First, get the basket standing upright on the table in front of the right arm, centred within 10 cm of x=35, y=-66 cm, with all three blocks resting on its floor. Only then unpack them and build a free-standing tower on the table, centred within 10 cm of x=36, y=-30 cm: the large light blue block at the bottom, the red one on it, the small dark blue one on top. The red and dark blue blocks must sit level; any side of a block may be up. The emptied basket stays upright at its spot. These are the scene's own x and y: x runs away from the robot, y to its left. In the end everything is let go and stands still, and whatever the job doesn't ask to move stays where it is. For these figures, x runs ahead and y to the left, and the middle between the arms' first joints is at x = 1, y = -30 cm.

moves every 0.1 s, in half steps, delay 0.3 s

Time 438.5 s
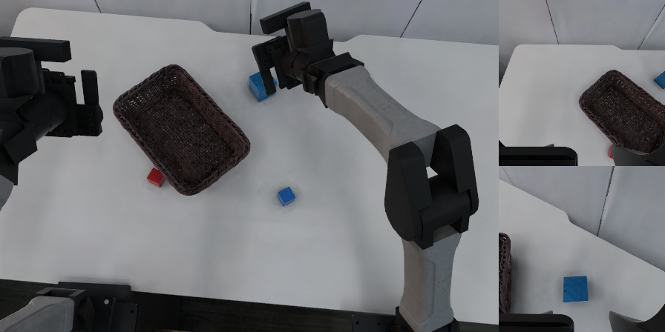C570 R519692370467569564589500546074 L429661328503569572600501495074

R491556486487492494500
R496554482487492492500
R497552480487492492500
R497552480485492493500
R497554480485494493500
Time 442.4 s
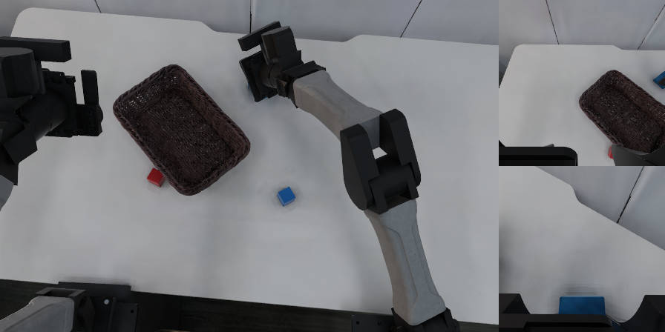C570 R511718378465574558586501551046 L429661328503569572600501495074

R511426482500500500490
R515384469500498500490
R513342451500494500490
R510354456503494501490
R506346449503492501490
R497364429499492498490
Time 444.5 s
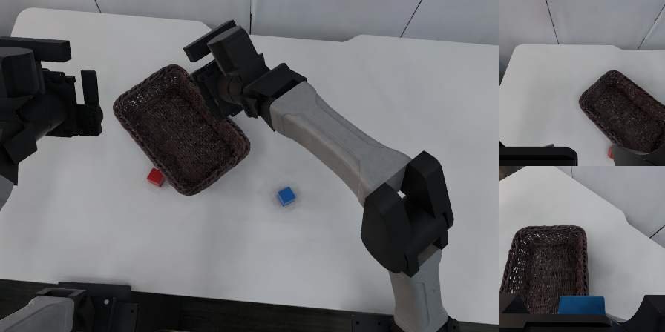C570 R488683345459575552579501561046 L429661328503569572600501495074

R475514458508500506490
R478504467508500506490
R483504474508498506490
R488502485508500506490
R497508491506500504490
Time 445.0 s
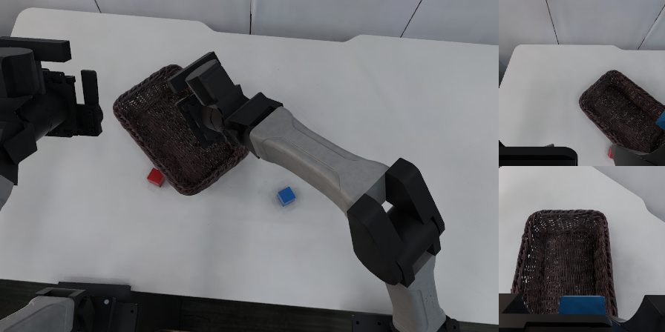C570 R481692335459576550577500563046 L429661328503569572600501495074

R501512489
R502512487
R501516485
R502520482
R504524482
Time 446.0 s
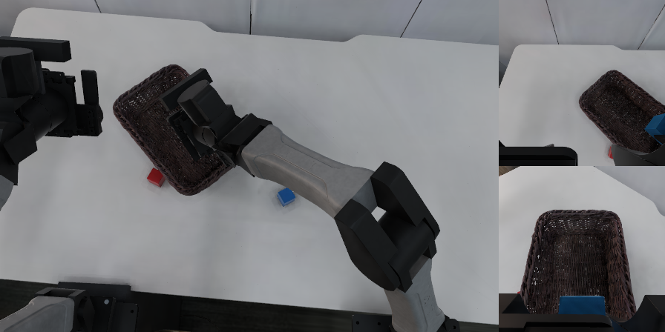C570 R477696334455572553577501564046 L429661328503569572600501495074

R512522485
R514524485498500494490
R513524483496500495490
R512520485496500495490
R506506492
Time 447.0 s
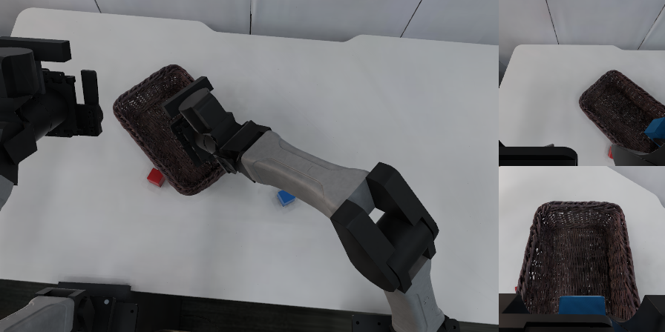C570 R478699332456574552577500564046 L429661328503569572600501495074

R500494500
R500494500
R500494500
R500494500
R500494500
R496502501503500501490
R491508503503502503490
R484528501
R475548502503504503490
R476562504
R482574504
R493570505
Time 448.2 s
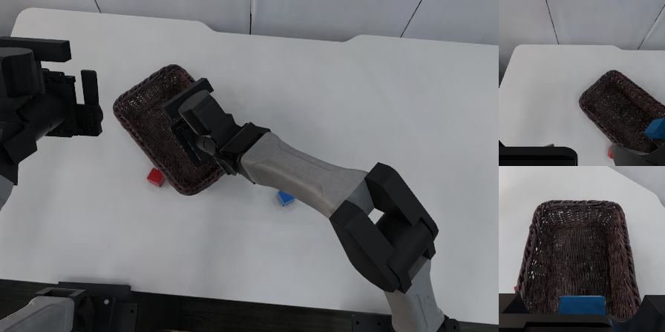C570 R477700332456572553577500563046 L429661328503569572600501495074

R496558506499502498490
R494542508
R493534509
R494532508
R496532506
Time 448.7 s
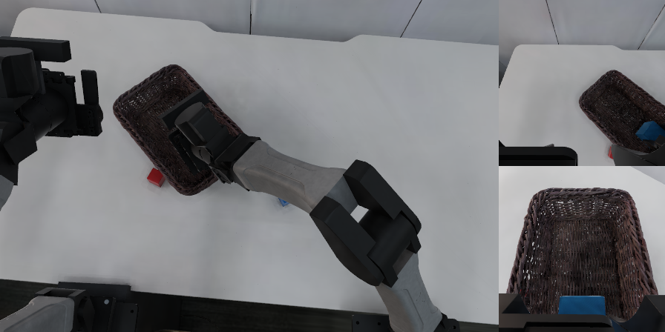C570 R476709331457573553578500563046 L429661328503569572600501495074

R497532503497500499490
R499530503
R499530503
R499526503
R499524503497500499522
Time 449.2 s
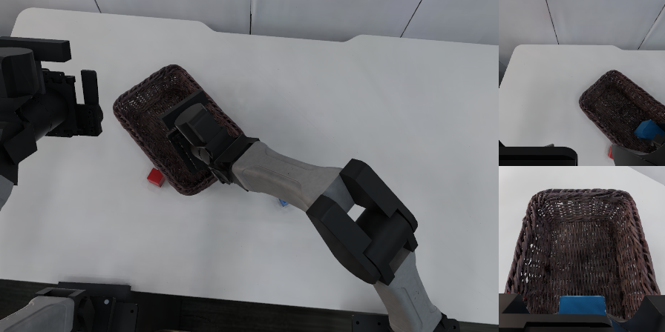C570 R475710332457573554578500563046 L429661328503569572600501495074

R497518503500500500522
R496508506501500502521
R496498506
R498496505
R498498501
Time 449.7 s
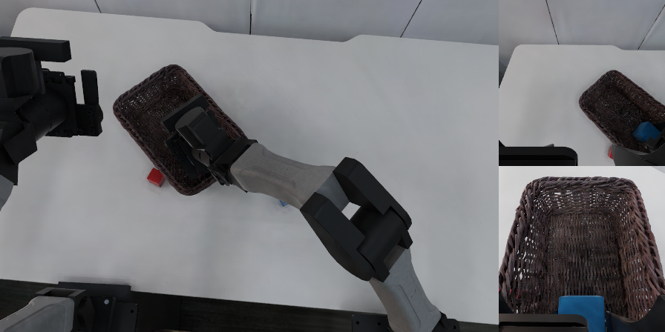C570 R475713331458574553578500563069 L429661328503569572600501495074

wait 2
R501488497
R502474495
R509436489
R514398480
R521356476497500503500
R520320478496500508500
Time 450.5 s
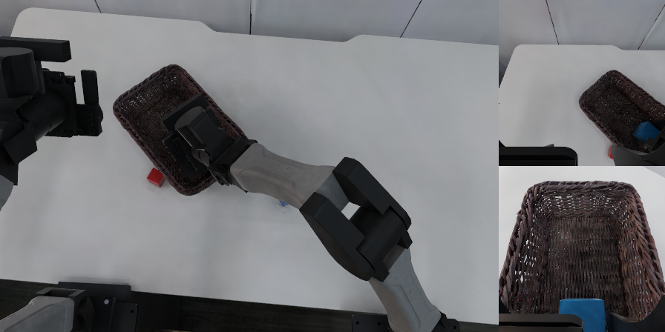C570 R475713332457573553578500563067 L429661328503569572600501495074

R512348485497500510500
R519366493490498514500
R539392497479498514500
R557438518470496512500
R562460540472496516500
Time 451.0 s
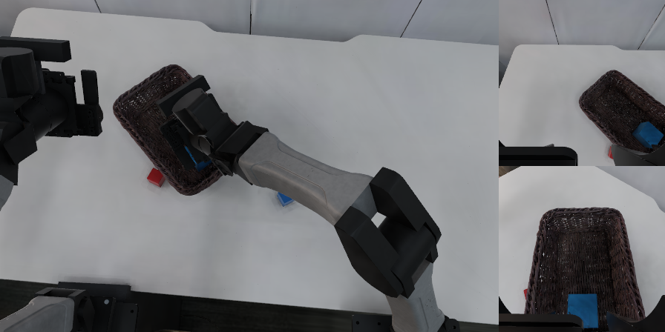C570 R475691331454571554578503562067 L429661328503569572600501495074

R545474531477496514500
R531506528477492514489
R519536523475490513489
R511556519472488512500
R513550514476490510500
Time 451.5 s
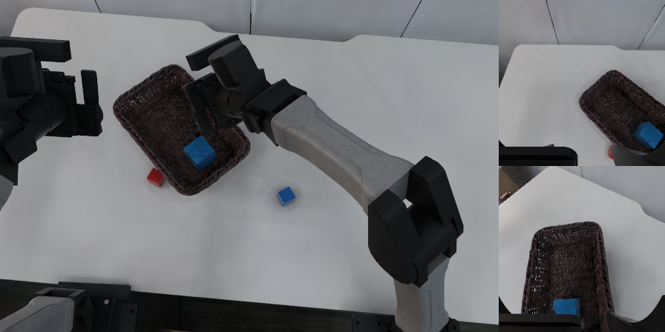C570 R486683342449571548580518558060 L429661328503569572600501495074

R514532516482492510488
R509514514487492511489
R501504515489492510500
R502506512491492510500
R506510506489492506500
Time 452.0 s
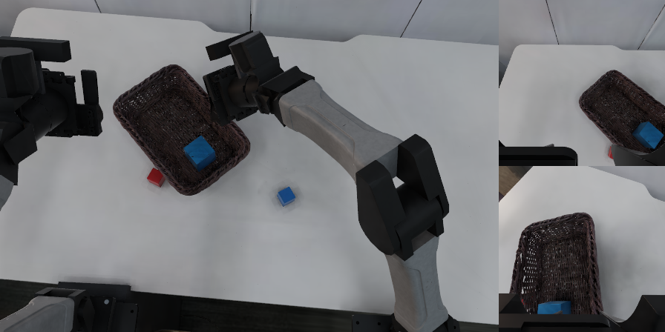C570 R489694347443573537577531557042 L429661328503569572600501495074

R510512503491494503500
R508512504491494503500
R509510501491494503500
R509510501491494503500
R510508499492496503500
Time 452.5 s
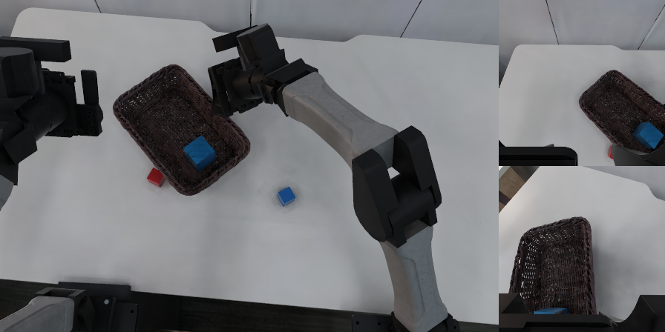C570 R489696351439572534574536556046 L429661328503569572600501495074

R509504495494496500500
R506500494494496500500
R506500492496496499500
R506500492496496499500
R506502492495496498500
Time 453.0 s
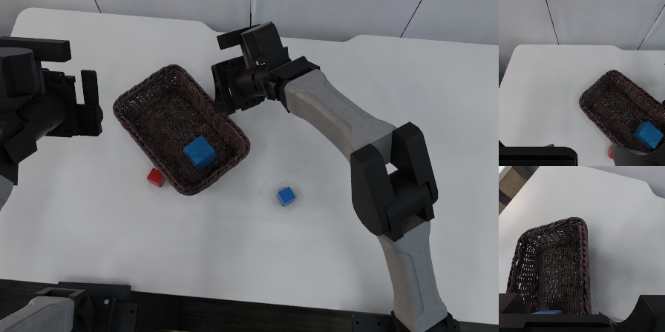C570 R489697353438571533573539556046 L429661328503569572600501495074

R506502492495496498500
R506500494
R505502496
R504502499
hold
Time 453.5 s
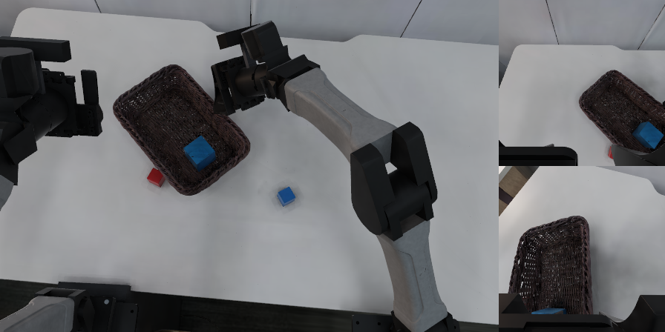C570 R489697352437571531573540556046 L429661328503569572600501495074

hold
hold
hold
hold
R499506504
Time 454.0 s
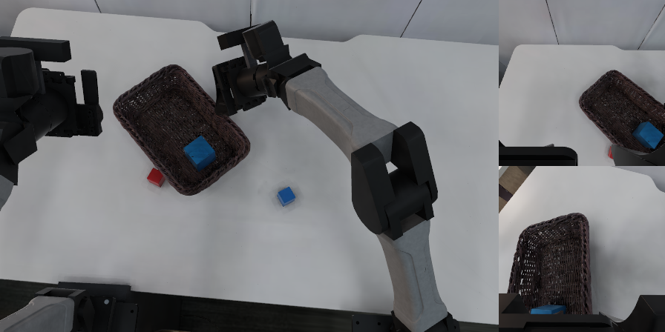C570 R490697352438572530572539557046 L429661328503569572600501495074

R499510509
R491522516
R483530519
R475540519
R466546518
R462542517
R462534517
R460522514506500504500
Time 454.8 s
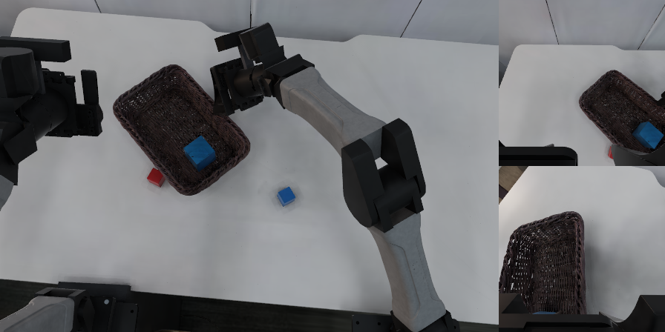C570 R488704355438573528573540556046 L429661328503569572600501495074

R463512515508500504500
R467506516508502506500
R470504517508504504500
R474504515506504504500
R473504514506504504500
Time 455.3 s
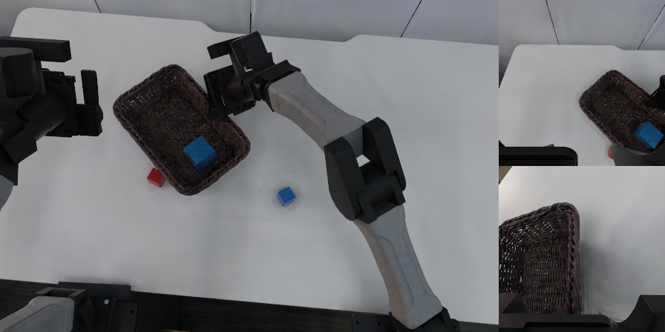C570 R484712356438574527572540557046 L429661328503569572600501495074

R478502510505504502500
R482498508505504502500
R482494508506504504500
R484492508505504502500
R484492508505504502500
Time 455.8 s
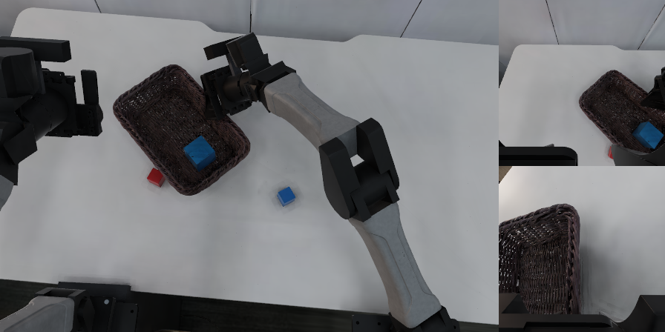C570 R483714357438573527571540558046 L429661328503569572600501495074

R484494508505504502500
R486496507505504502460
R491498505503504501460
R498500505503504501467
R503502503500502500487
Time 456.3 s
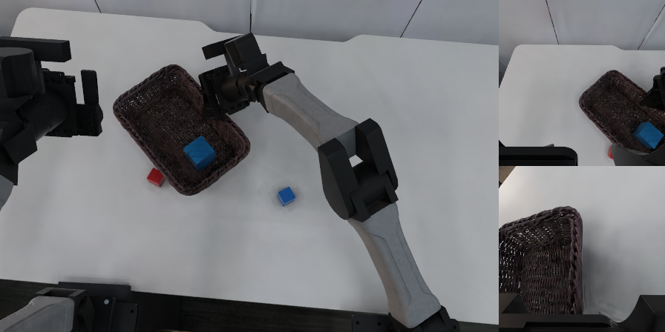C570 R481713357437572528571540558032 L429661328503569572600501495074

R506502504500502500488
R505502502500502500488
R503490503
R503478501
R502448499
R502418499
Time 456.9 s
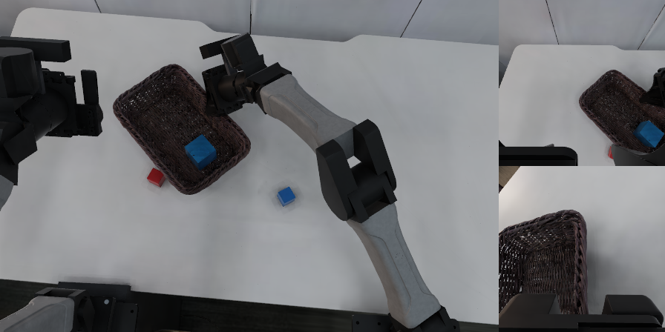C570 R480713358437572529572540557012 L429661328503569572600501495074

R503384497
R502354495
R528362484499498504490
R556378472499500504490
R572400463
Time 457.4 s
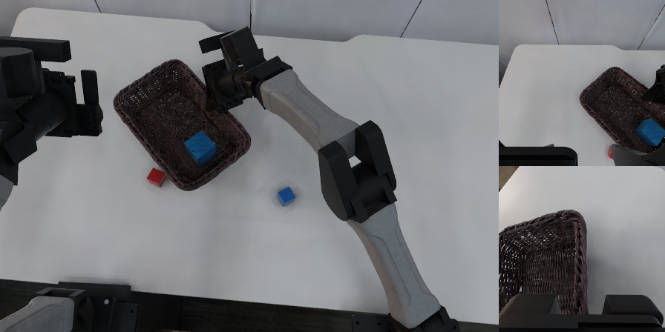C570 R480706359439573531574538556012 L429661328503569572600501495074

R585410464499502504490
R586412473505502507490
R581414472508502510490
R575412478511500513490
R572412482515498514490
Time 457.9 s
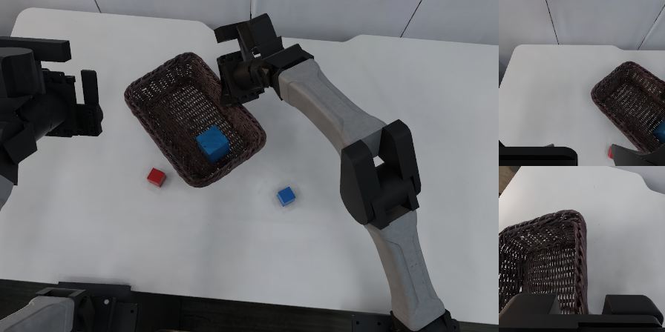C570 R494699355444577530578538550012 L429661328503569572600501495074

R568414483516496516490
R567418479516496516490
R568424477514496516490
R566428475514496516490
R567430475514494516490
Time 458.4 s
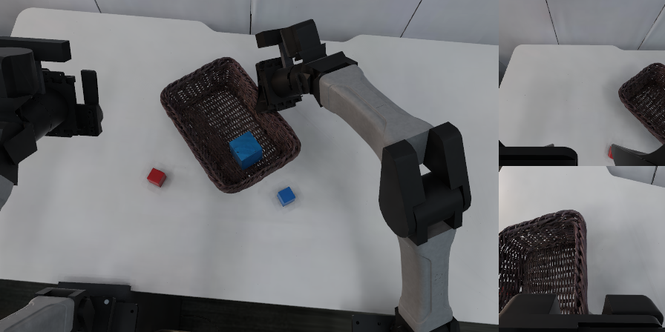C570 R512697351447578534582537544012 L429661328503569572600501495074

R567430475513494514490
R565432473513494514490
R566434471513494514490
R567438468513494514490
R565442467511494513490
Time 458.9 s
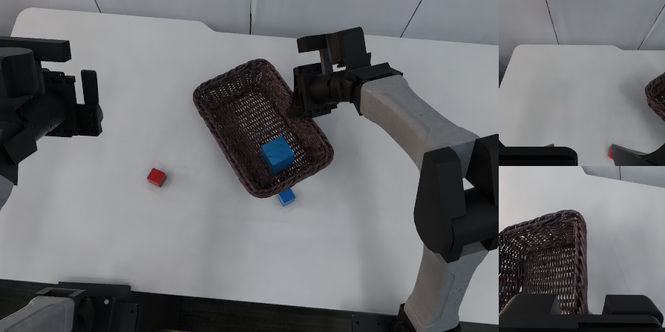C570 R530695347449577537584537539012 L429661328503569572600501495074

R567444466511494513490
R566446465511494513490
R565448461510494511490
R564450459508494512490
R565452456508494512490
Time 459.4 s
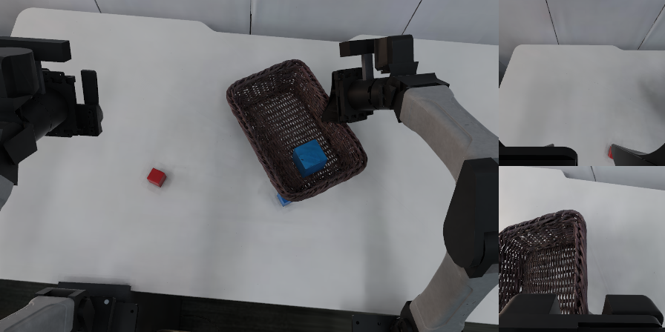C570 R547694344450576542586537535012 L429661328503569572600501495074

R561454451506492511490
R561458445504492511490
R561460443502492512490
R556462442502492512490
R556466442500494513490
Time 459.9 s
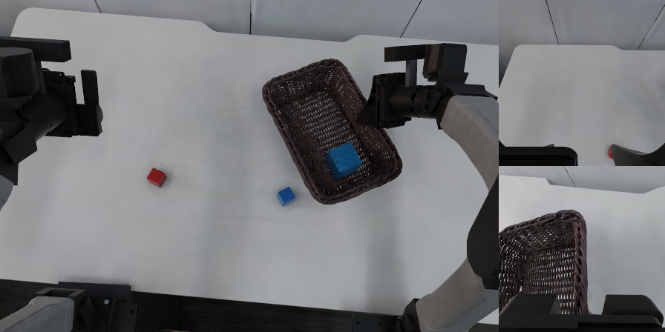C570 R565692342453575547588535532012 L429661328503569572600501495074

R556468442502494512490
R550470443502494512490
R551478444503494514490
R549486445503494514490
R543492447501494515490
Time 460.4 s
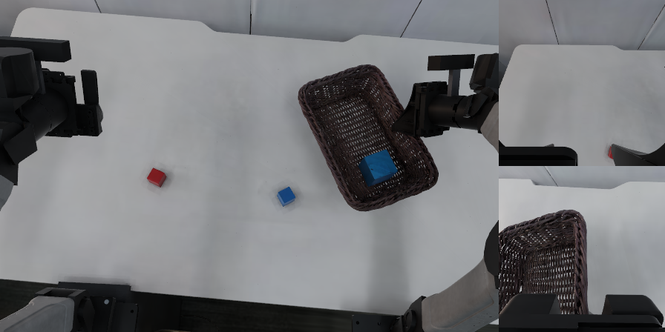C570 R583692338456575550590535528012 L429661328503569572600501495074

R538510451501494515490
R531526454499494515490
R521536457497494516490
R506530462498494518490
R494526470500494517490
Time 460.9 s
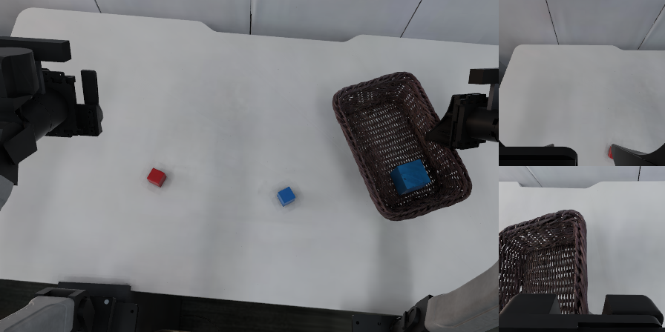C570 R600694333459574553591533525012 L429661328503569572600501495074

R486520479503494516490
R486518484505494515490
R487516486505496513490
R487512487505496513490
R485508488505496513490
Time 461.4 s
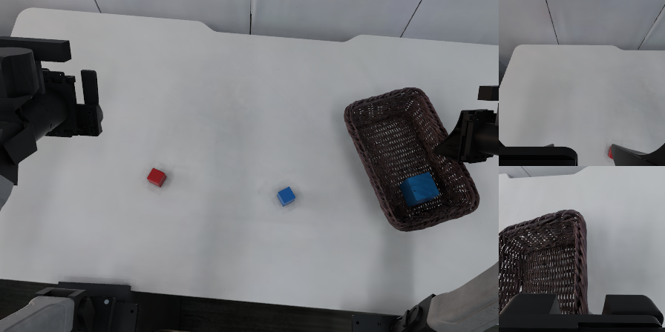C570 R604702329458575551591535523012 L429661328503569572600501495074

R485506488505496513490
R485506488505496513490
R485506486505496513490
R483502487503496514490
R478496486503496516490
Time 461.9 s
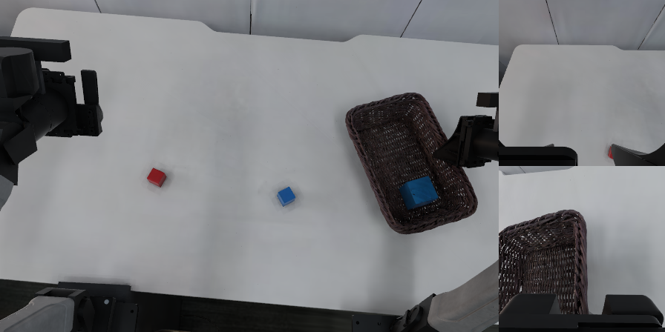C570 R606706329459575552591535522012 L429661328503569572600501495074

R477492489503496516490
R477490489505496515490
R475490488505496513490
R475490488503494514490
R477488489503496514490
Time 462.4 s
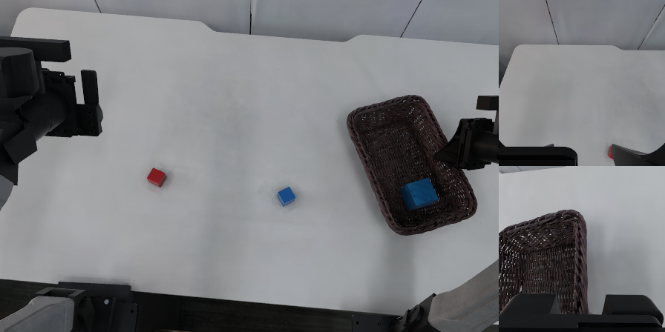C570 R607708329459575553591535522012 L429661328503569572600501495074

R484484495503496509490
R487488494501498508490
R491490493
R494492494
R498494494
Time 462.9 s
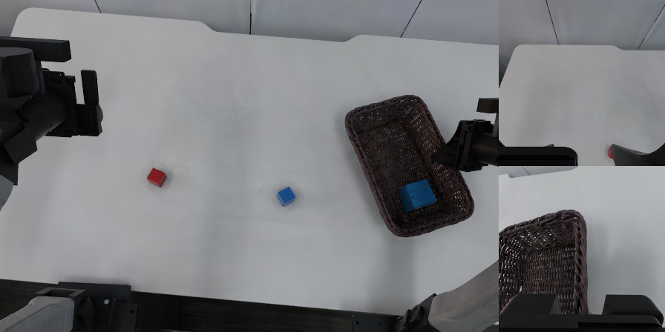C570 R605708328454571553589539524012 L429661328503569572600501495074

R501494497
R503494501
R503494503
R503494503
R503494503
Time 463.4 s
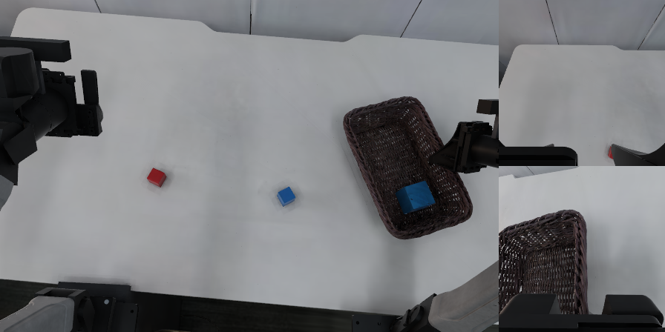C570 R604707327452571552588541524012 L429661328503569572600501495074

R503494503
R503496503
hold
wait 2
R507508502
R511514501501500497490
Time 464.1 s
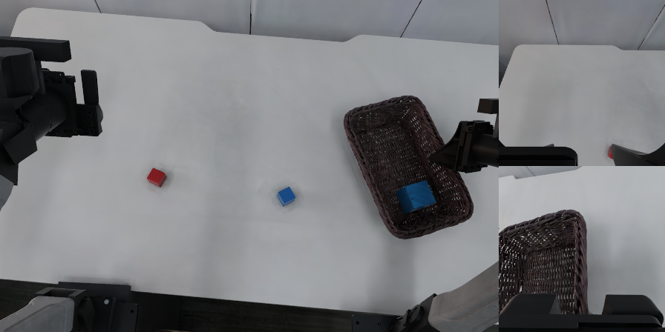C570 R604707327453571553588541524012 L429661328503569572600501495074

R511522502
R509528501
R507532502
R504534501
R503536501
R503536501
R502534499
R502532499
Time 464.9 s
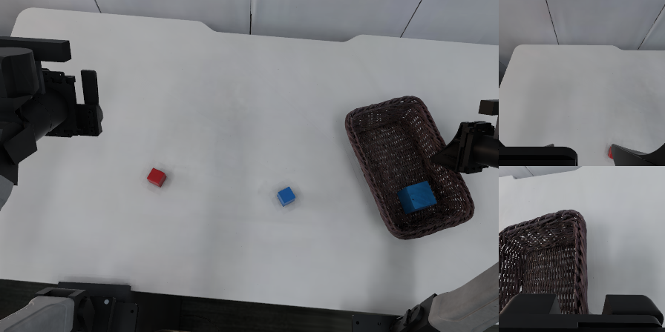C570 R605707327453571553588540525012 L429661328503569572600501495074

R502532499
R502530499
R502530499496500501530
R501528497496500501530
R501522497496500501527
